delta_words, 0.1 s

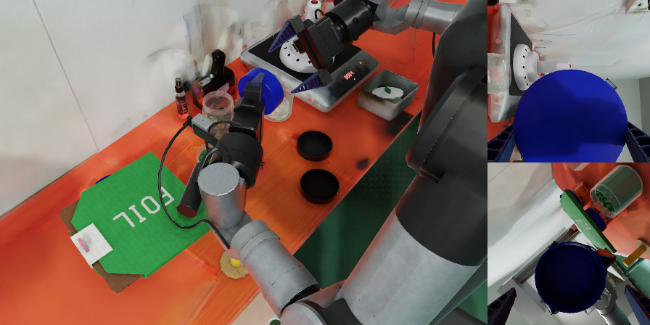R 87 547 717, -80 27 -54, 52 77 -38, 103. L 34 550 642, 20 0 98, 0 -100 0, 96. Camera 772, 0 77 64, 100 0 0

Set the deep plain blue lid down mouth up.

R down 1 tipaway 0 open 1 L tipaway 0 close 17
